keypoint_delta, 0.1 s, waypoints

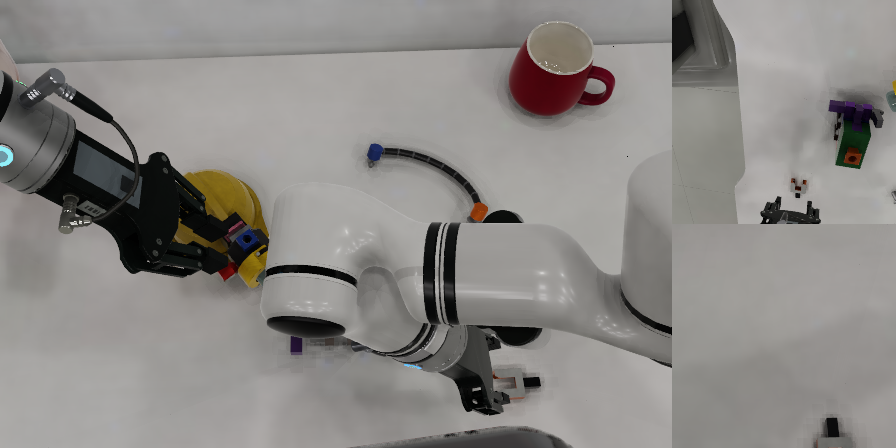R 149 699 176, 50 87 3, 7 0 -100, 47. L -94 497 220, 62 78 -9, -7 17 98, 22. Camera 775, 0 90 43, 100 0 0

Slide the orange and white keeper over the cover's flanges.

R499500501502499505502499496 L508498503501498485495500494
